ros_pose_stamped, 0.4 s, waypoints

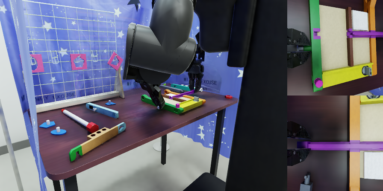R 254 -251 37, 0 -2 -100, 100 5 0, 22. L 202 80 26, 0 -50 -86, -100 1 0, 15. Camera -332 594 281, 76 -59 -27, -61 -79 -1
right_pose: {position: {x: 0.2540, y: -0.2508, z: 0.0369}, orientation: {x: 0.689, y: 0.725, z: -0.009, w: 0.007}}
right_gripper: {position: 0.0219}
left_pose: {position: {x: 0.2023, y: 0.0803, z: 0.0263}, orientation: {x: 0.680, y: -0.685, z: 0.184, w: 0.185}}
left_gripper: {position: 0.0151}

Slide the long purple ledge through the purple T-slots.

right_pose: {position: {x: 0.2528, y: -0.2312, z: 0.0373}, orientation: {x: 0.687, y: 0.726, z: -0.007, w: 0.005}}
right_gripper: {position: 0.0000}
left_pose: {position: {x: 0.2022, y: 0.0802, z: 0.0263}, orientation: {x: 0.680, y: -0.685, z: 0.184, w: 0.185}}
left_gripper: {position: 0.0000}
